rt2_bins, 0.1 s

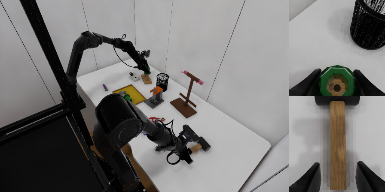R 275 -349 62, 58 -10 -81, -17 -99 1, 36. L 515 220 105, 44 -47 -76, -74 -68 -1, 30. Camera -83 -512 696, 46 59 -67, 79 -61 0

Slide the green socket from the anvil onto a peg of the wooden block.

0 128 128 128 128 128 128 161 128 127 121 128 128 128 255
